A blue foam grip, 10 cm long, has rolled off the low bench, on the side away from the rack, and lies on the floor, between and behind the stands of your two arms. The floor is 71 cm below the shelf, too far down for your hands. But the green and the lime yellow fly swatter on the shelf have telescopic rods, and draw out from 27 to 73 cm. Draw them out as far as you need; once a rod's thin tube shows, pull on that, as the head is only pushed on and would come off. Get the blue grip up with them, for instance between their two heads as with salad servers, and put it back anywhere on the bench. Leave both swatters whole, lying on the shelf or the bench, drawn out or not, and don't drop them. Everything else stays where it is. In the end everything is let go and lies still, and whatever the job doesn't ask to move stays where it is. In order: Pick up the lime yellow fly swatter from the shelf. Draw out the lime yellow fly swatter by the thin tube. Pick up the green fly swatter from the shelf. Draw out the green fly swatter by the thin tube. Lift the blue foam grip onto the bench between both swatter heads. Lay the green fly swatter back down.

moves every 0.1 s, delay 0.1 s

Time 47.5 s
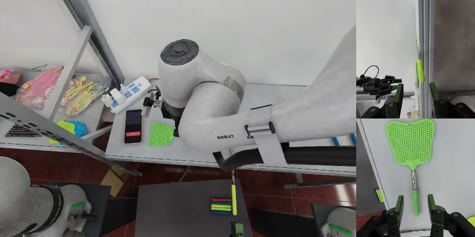C564 R499640308500600500516500599045e592517261 L543661231507500600500600500046e451582182

R497501498 L502505500
R497501498 L502504500
R498501499 L502503500
L502503500
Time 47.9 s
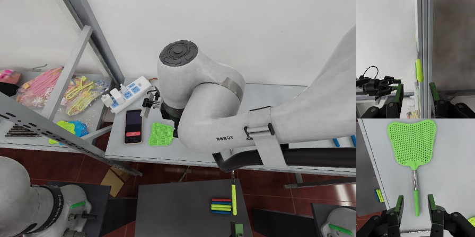C564 R498640308500600500516500599045e591517261 L543662231507500600500600500046e451582182

L501503500
L501503501
L501502501
hold
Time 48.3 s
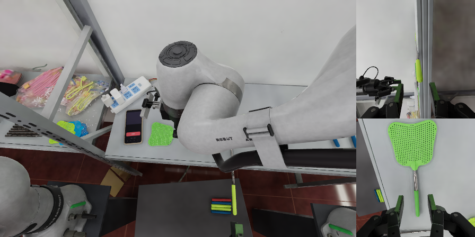C564 R498640307500600500516500599045e591517261 L543662231507500600500600500046e451583182

hold
hold
hold
hold
